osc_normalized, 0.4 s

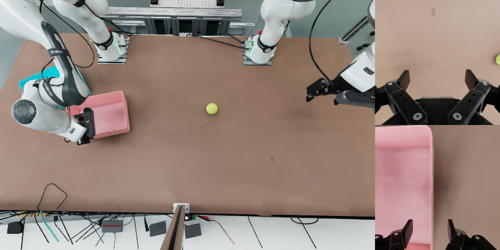R 622 -460 154, -11 -3 -99, 97 23 -11, 57. L 569 495 425, 2 5 -100, -15 -99 -5, 88. Camera 839 30 935, -32 0 -95, -2 100 0

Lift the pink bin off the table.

[-0.023, -0.003, -0.254, 0.000, 0.000, 0.000, -0.28, 0.000, 0.000, 0.000, 0.000, 0.000, 0.000, -1.00]
